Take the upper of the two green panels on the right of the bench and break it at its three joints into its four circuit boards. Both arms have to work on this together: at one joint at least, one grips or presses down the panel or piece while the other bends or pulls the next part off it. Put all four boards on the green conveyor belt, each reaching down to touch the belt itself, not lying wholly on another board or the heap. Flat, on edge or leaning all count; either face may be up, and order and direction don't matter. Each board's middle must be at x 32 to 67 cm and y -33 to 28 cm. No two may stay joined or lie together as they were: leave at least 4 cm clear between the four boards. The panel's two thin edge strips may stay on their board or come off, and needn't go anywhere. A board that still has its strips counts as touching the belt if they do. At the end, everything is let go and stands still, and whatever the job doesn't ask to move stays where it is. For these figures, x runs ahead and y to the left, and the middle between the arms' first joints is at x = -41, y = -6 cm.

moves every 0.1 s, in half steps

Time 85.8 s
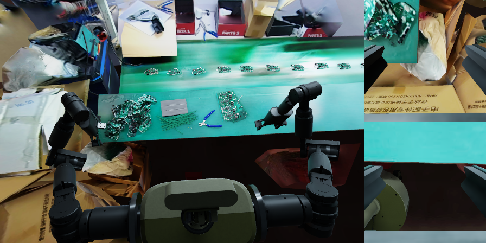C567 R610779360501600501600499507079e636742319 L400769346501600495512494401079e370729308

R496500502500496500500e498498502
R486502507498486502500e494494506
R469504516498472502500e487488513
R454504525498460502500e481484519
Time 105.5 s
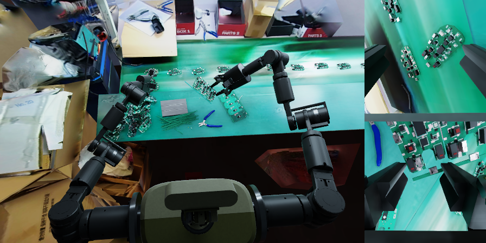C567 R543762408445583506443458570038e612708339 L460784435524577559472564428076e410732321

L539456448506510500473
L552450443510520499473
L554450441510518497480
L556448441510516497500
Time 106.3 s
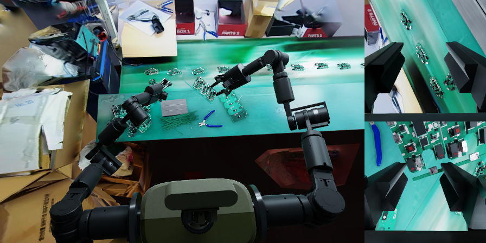C567 R543762408445583506443458570038e612708339 L484760410542566562459575448047e406741315

L558446441510516497500
L556448441510516497500
L558444443512518497500
L557444445512520497500
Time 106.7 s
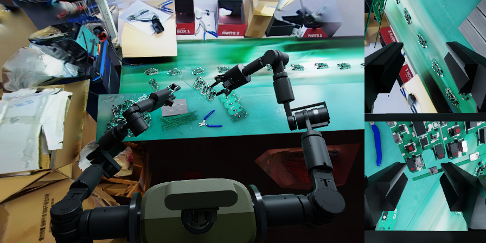C567 R543762408445583506443458570038e612708339 L495749398551560562455580460047e407742315

L560440468510516499500
L563436486506510498500
L552446499504506498500
L538460506504506500500
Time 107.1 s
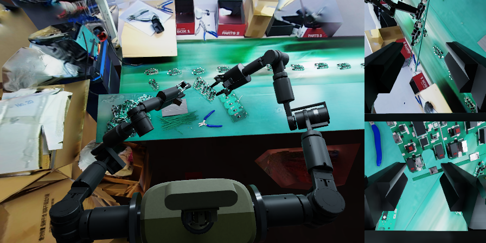C567 R543762408445583506443458570038e612708339 L507737395556557560452582468047e413737319

L518480505
L504494502
hold
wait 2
L506508506504504500496
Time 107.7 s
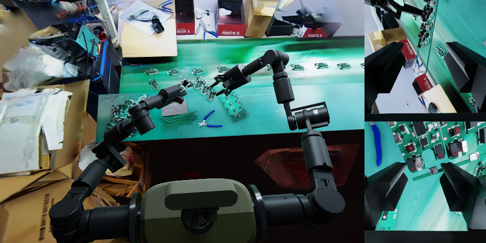C567 R543762408445583506443458570038e612708339 L509735396557556560452582470047e414735320

L513516513510508501500
L513518515512508501500
L513518515510508501500
L513516515510510503500
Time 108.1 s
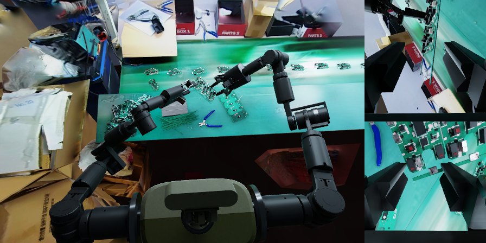C567 R543762408445583506443458570038e612708339 L512738399561551561449584480043e412738318

L515516515512510503500
L515516515512510501500
L513516513512510501500
L515516515510508501486
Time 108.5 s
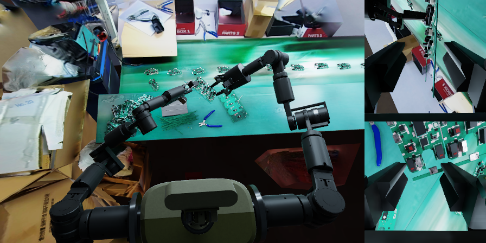C567 R543762408445583506443458570038e612708339 L516741402565546560447584492041e411740317

L515516515508506500486
L517514515506504500491e514510493
L517514515506504500500e518508495
L517512515506504500500
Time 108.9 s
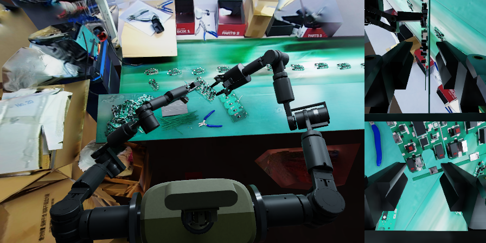C567 R543762408445583506443458570038e612708339 L519746406567544560446584499026e412742316

L517510515506504502500
L510506509504504500473
L502502502500502500473
L500500500500500500484
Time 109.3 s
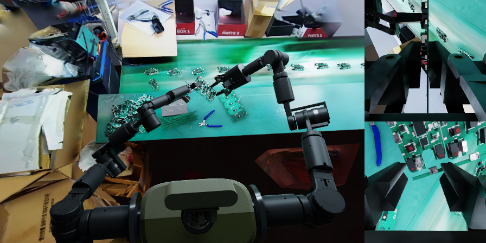C567 R543762408445583506443458570038e612708339 L521747407568543560446584502007e413741316

L500500500500500500493
L500500500500500500493
L500500500500500500493
L502498500505502512493
L504496500510506527493
L504494500512508531493
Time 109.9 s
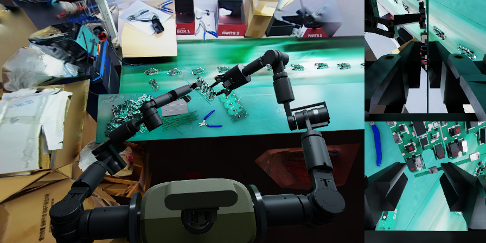C567 R543762408445583506443458570038e612708339 L521746407564548560436577507007e414737319

L504492500512508531493e527468520
L506492498512508531493e533472514
L506494498512506529493
L498492502507504516493
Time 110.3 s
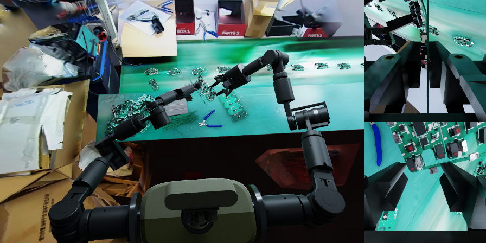C567 R543763408445583506443458570038e612708339 L522745407556555562422560517007e419730323

L490488507
L481484511e498500500
L475478513e496498502
L465472518
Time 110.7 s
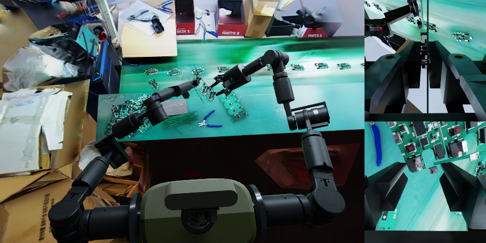C567 R543762408445583506443458570038e612708339 L518741409556556561421559517007e418728323

L459466524
L461464524
L463466522
L469474516
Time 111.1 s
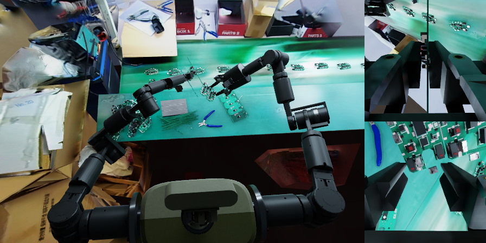C567 R543762408445583506443458570038e612708339 L510734414556556561421559518007e413723326

L477480513
L490490507
L496498502
hold
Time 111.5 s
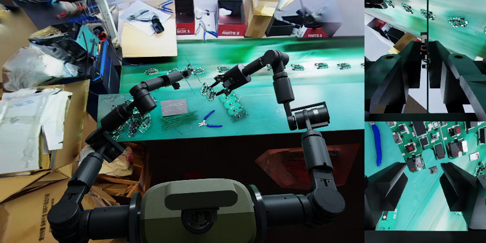C567 R543762408445583506443458570038e612708339 L507732415556556561421559518007e412722326

hold
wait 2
L499500510498496496493e504502500
L494506534493484486493e512506499
L488514563486472473493e522510495
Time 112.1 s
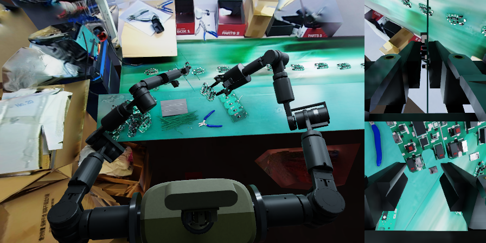C567 R543762408445583506443458570038e612708339 L505733421554555564425565508007e413722326

L483530583478464465493e534514494
L474550593472456458493e541518490
L471574590469452454493e545520489
L471600576467452454493e547522485
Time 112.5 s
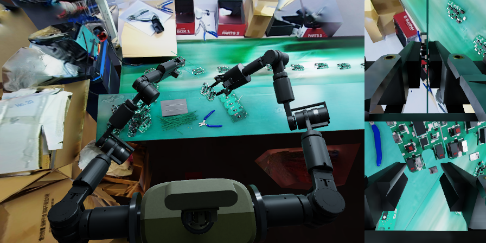C567 R543762408445583506443458570038e612708339 L499746441548552570454583469007e422726324

L477620555467454456493e547522483
L486632533466458460493e547520483
L495632510470466466493e543516483
L502618494474472470493e535514484
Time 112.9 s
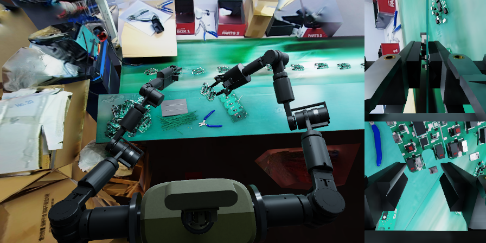C567 R543762408445583506443458570038e612708339 L496774447543556571493580441007e431730320

L509592487479480479493e527508488
L509556489489490489493e516504493
L504518494e506502498
hold
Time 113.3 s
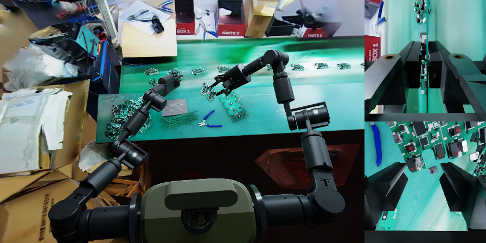C567 R543762408445583506443458570038e612708339 L497784445543558569503576435007e434731319

hold
hold
hold
L500512500
L500524500
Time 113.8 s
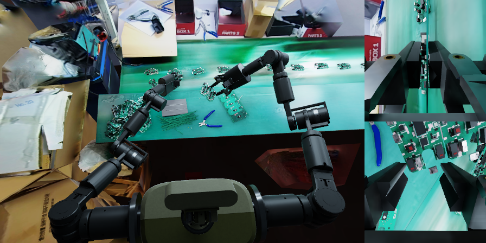C567 R543762408445583506443458570038e612708339 L497786445542558570504576435007e434731319

L500516500
L500510500e485494509
L502510500e483492511
L502506500500502500540
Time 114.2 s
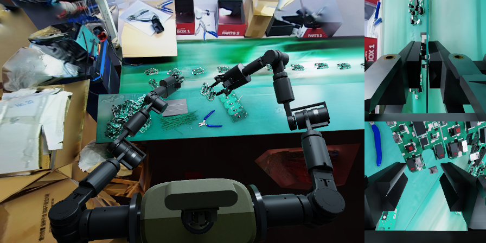C567 R543762408445583506443458570038e612708339 L499788444543558569504575434010e433730320

L498502500500500500540
L500500500500500500540
L500500500500500500540
L500498500500500500531
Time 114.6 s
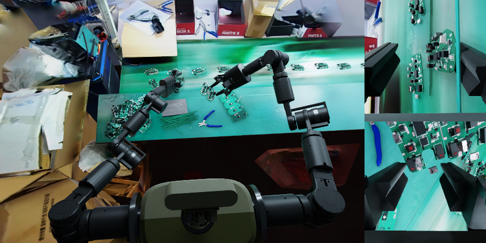C567 R543762408445583506443458570038e612708339 L499788445543558569504575435064e432730320

L500500500500500500520
L500500500500500500507
hold
hold
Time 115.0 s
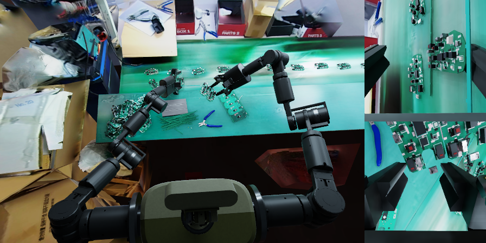C567 R543762408445583506443458570038e612708339 L499788445543558569504576435076e432730320

hold
L499498490
L497496478
L496498474
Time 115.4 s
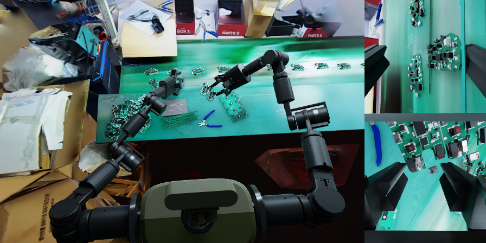C567 R543762408445583506443458570038e612708339 L498787442544557569504576435076e430735318

L498496472e467530490
L500492474e464522494
L499492476
L503494484
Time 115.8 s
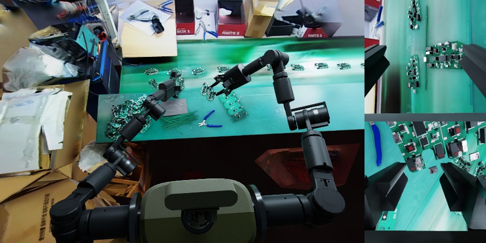C567 R543762408445583506443458570038e612708339 L499785437543557569504576435076e424740316

L510480471500502502500
L517462453502504502500e468518494
L520456439508514508473e452512497
L520448433513524517473
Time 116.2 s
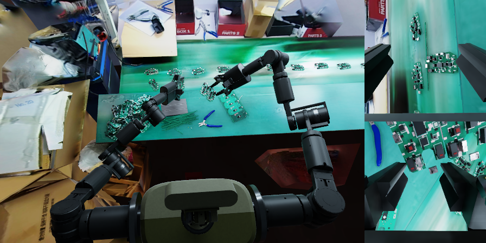C567 R543762408445583506443458570038e612708339 L502776426546557568495578438060e418743314

L522442427513524519480
L525440423513524517500
L527436423513524515505
L525438425513524517500
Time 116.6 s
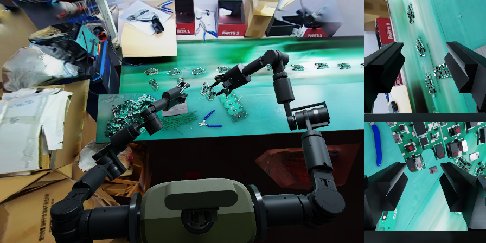C567 R543762408445583506443458570038e612708339 L508763409551556565475582449047e412743314

L527438423513524517500e504500500
L527438425513524517500e514500499
L534440438511520513500
L541444454509518511500
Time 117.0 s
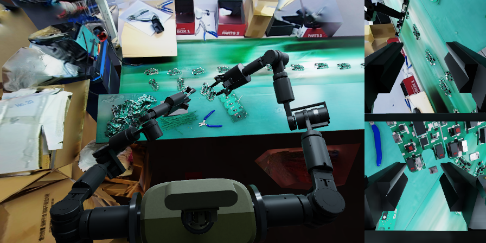C567 R543762408445583506443458570038e612708339 L514750395555557562457582462047e414741316

L541454478508514508500
L540464494506510506500e545480511
L522480499502504504500e534494502
L508494498
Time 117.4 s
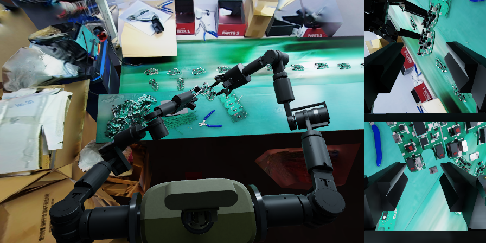C567 R543762408445583506443458570038e612708339 L521744392557557559452581468047e421737319

hold
hold
hold
L502506508508506500496
L505512514516512503500
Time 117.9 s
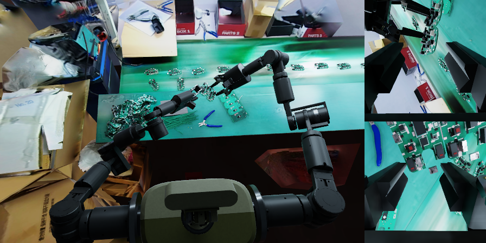C567 R543762408445583506443458570038e612708339 L522743394558555560451583473045e419738318

L507516514516512503500
L507516514516512503500e493528482
L507516516518514503500e497530480
L509516517516514503500
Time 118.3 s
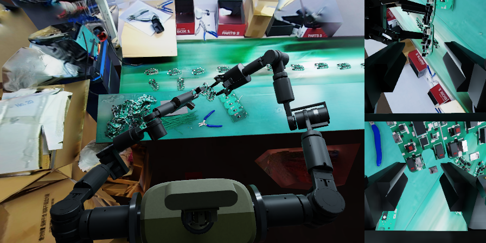C567 R543762408445583506443458570038e612708339 L524747397563548561446583490043e417742315

L513512513512510503486
L511514515508504500486
L513512515506504500491e517514489
L515510513506504500500e521512489
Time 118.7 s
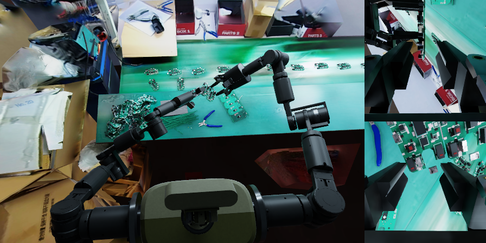C567 R543762408445583506443458570038e612708339 L525751401564546561444583497026e417744314

L515510511504504500500
L513510511504504502500
L510506509
L504500504502502500473
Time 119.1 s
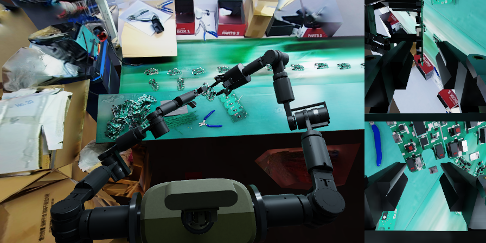C567 R543762408445583506443458570038e612708339 L527752403565545561444583500021e418744314

L502500500502502500473e506506494
L502500500500500500484e508508494
L500500500498500500494
L500500500500500500494
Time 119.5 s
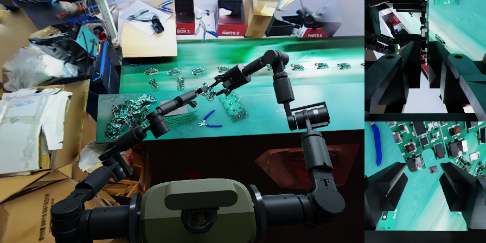C567 R543762408445583506443458570038e612708339 L528751403566544561444583501007e419744314

L500502500500500500494
L502498500505502512494
L502496500510506527494
L504494500512508531494
